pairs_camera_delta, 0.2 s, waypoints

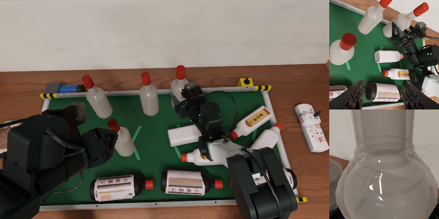R 57 -67 793, -47 -71 52, 88 -45 17, 66. L -132 64 496, 38 -26 89, 84 -31 -45, 43. Camera 843, -2 -48 -88

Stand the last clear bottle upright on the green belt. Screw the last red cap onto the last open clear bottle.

R: position x=-10 y=+18 z=+27 rotation rx=-3.5 ry=-1.5 rz=-0.8 grip=-41 | L: grip=+1
